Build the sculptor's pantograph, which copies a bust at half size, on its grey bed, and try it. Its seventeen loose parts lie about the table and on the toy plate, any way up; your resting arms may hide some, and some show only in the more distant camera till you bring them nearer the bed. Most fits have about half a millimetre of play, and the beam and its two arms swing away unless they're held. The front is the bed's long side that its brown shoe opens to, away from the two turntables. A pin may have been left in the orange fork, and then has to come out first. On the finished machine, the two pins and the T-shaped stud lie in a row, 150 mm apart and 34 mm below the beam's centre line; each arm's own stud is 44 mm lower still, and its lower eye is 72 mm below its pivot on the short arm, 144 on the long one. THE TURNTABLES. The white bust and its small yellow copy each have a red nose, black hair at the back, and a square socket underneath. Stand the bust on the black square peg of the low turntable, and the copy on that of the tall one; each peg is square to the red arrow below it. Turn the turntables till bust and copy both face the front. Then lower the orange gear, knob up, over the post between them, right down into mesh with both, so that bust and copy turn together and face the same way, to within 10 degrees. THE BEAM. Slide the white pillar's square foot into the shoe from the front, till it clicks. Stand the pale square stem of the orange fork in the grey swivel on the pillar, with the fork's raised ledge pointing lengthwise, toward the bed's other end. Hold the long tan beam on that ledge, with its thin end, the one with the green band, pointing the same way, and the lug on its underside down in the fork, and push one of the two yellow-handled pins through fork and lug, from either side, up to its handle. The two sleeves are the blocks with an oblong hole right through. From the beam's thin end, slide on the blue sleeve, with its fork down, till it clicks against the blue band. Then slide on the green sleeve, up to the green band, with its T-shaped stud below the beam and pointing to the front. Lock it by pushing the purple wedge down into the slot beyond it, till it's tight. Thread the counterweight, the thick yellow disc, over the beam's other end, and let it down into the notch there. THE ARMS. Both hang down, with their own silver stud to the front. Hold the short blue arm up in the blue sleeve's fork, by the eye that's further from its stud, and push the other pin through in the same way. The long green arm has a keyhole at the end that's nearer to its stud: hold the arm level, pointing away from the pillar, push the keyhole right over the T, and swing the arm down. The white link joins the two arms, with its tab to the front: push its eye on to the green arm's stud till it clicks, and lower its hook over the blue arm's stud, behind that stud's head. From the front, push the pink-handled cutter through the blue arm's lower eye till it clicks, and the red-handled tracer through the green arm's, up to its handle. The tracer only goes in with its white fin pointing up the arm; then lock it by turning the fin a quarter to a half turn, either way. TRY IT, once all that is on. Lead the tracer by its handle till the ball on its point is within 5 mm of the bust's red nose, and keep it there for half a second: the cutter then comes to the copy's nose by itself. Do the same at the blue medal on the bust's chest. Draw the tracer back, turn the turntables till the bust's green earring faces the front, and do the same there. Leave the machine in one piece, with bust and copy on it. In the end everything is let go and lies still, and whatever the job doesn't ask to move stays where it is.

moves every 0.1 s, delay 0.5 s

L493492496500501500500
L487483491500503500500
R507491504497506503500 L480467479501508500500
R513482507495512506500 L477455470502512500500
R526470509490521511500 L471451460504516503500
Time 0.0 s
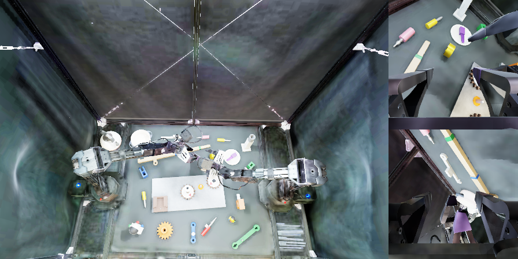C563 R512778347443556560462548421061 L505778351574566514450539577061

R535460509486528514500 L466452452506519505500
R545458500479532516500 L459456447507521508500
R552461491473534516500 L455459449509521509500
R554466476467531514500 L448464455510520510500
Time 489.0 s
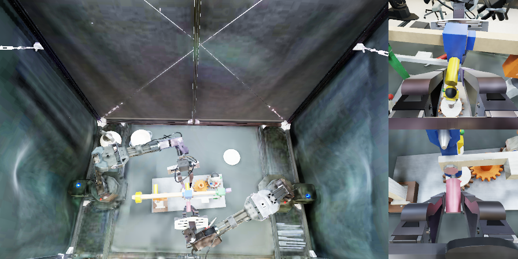C563 R494786283488573568599512505019 L493763301519547414598502522017

R500496499
R500495499
R500496499
R500495499
R500495499
R501496499
R500496499
R500496500
R500496499
R501496499
R500495499
R500495499
R500496500
R500496500
R500495499
R500495499
R501496499
R500496500
R500496499
R500495502 L500500498
R499494505501500501490 L500499497
R498493508502501501490 L500499496499500500490
R498492508 L500498495
R499492510503499501490 L499498494
R499492513504498502490 L500498492498501500490
R499491512504498502490 L500498492
R499490511500499502490 L499497493
R498489513497501501490 L500498494
R498489512497502501490 L500498494
R496490513497505502490 L499499494
R493493513498507502490 L500499495
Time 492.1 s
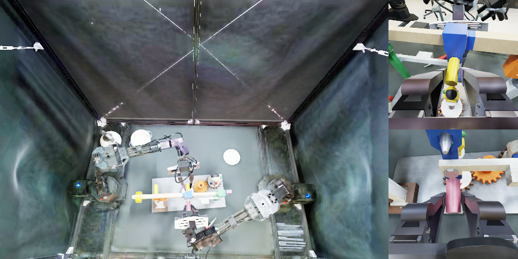C563 R494786284487571570599511508019 L493763300518547414598502522017

R494493513499506502490 L500498495
R495496513502505501490 L500499496
R495496514504506502490 L500499495
R497498515506505501490 L500499496
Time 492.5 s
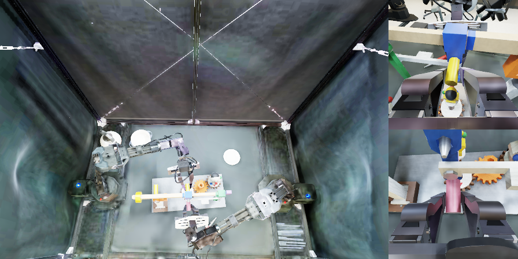C563 R494785284486573567599511508019 L493763300518547413598502521017

R499500515507502500490 L500499496
R500500515507501500490 L500499495
R500497516505500501490 L500499495
R501494516504499501490 L499499496
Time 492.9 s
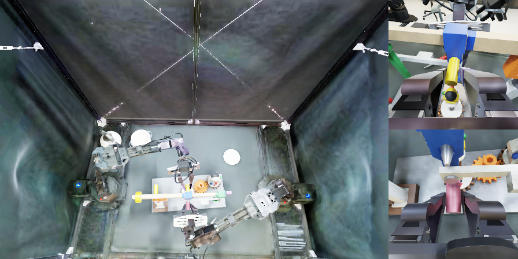C563 R493785285489574567599511504019 L493763300518546413598501521017

R501491516502498502490 L500498495
R500490518499498501490 L499499495
R500490519497499501490 L499499495
R497489518496501501490 L499499494
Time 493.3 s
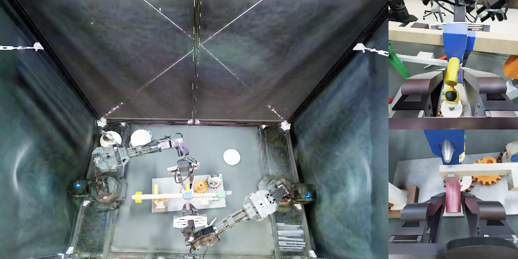C563 R493786286489570571599511504019 L493763300518546413598501521017

R494489518495504501490 L499499494
R495491516498505501490 L499500496
R496493513500505502490 L499500496
R497496511502504501490 L499501498500500501490
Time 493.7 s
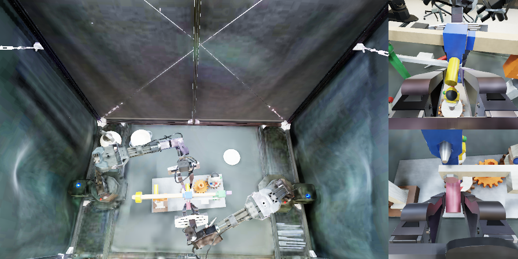C563 R494786286485570569599512509019 L494763300519546413598501522017

R497497510503503501490 L500501499
R497498508503503501490 L500502500
R497498508503502501490
R497497508
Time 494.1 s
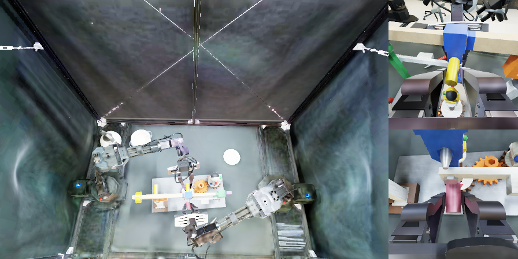C563 R494785286486574566599512508019 L493762300518546413598501521017

R498497508
R498498508
R498498509
R498497508
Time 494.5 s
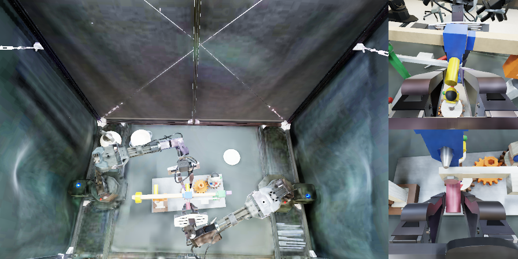C563 R493785286487573567599511507019 L493762300518546413598501521017

R498497508
R498497508
R498498508
R498497508
R498498508
R498497508
R498497508
R498496508
R498497508
R498497507
R498497507
R498497508
R498497508
R498497507
R498497507
R498496507
R498497507
R498497507
R498498504 L499500501
R498497499500500501490 L499500502
R498497496 L499499503
R498498493499499500490 L500499504
R499499494499499500520 L500499504
R500499494499499500520 L500499504
R501500495499499500515 L500499505
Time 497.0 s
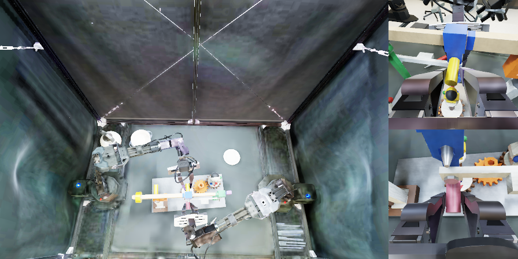C563 R493785286487572568599512506019 L493762300518546413598501521017

R502501493 L500499505
R502501492 L500499505
R502502491 L500499504
R502502491 L500499505
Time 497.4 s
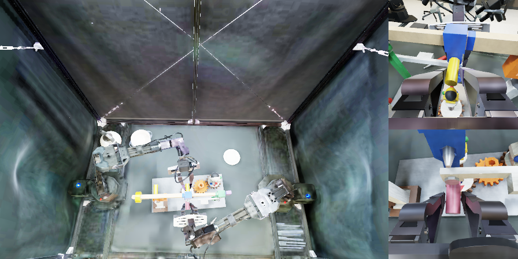C563 R492785286487572568599512506029 L493762300517546413598502520017

R503499484 L500499504
R504496477 L500500504
R505497469497499500500 L500499504
R507500464495500501500 L500499504
R511505453488508505500 L500500504
R516510445483516507500 L500499504
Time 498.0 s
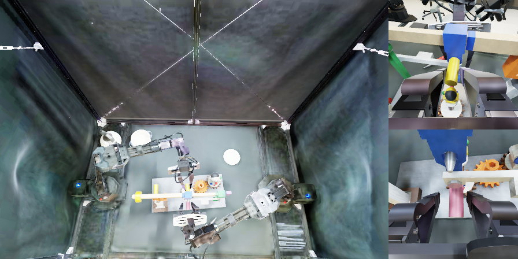C563 R492784287487572569599513505037 L493762300517546413598502520017

R522517441482521506500 L500499504
R528524439483522503500 L500499504
R533530444485523499500 L500499504
R537535447487524495500 L500499504
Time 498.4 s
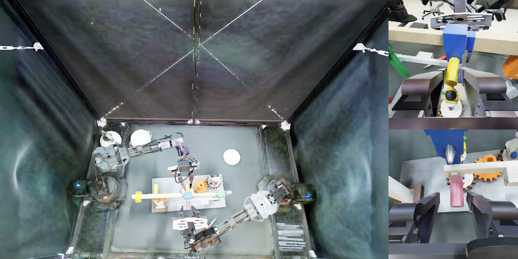C563 R493782281488573567599516500037 L493762300517546413598502520017

R535538458491524493500 L500500504
R534538467494523491500 L500499504
R528532475496517491500 L500499504
R522524482497512492500 L500499504
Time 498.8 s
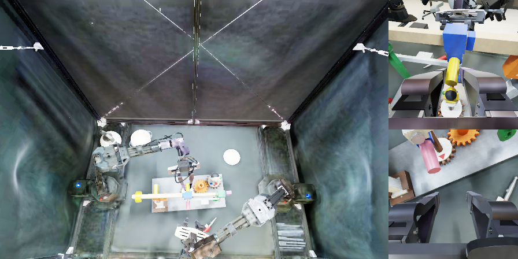C563 R499787266499584555592522468037 L493762300517546413598502520017

R514514486498506495500 L500499504
R509507488498502497500 L500499504
R506503490 L500499504
R505502490497499499500 L500500504
